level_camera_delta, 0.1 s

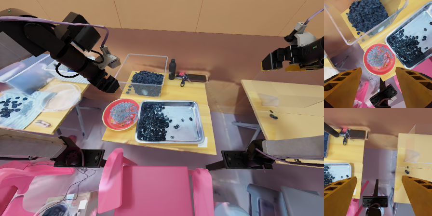R 451 252 359, -1 88 47, 100 1 -1, 94. L -221 309 332, 20 92 34, 79 6 -61, 71. Camera 558, 0 83 56, 100 0 0

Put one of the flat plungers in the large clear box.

L537510497499511501496
